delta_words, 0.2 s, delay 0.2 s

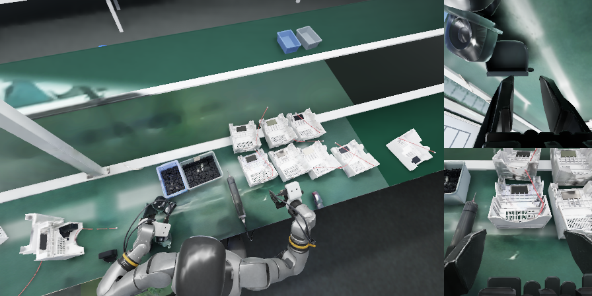R 257 858 216, -29 61 73, 94 4 34, 82. L -301 959 105, -30 88 36, -30 28 -91, 25. Camera 1031, 2 91 42, 100 -2 0

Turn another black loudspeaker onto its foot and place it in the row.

R right 0 L left 1 down 6 near 2 tipnear 1 ccw 1
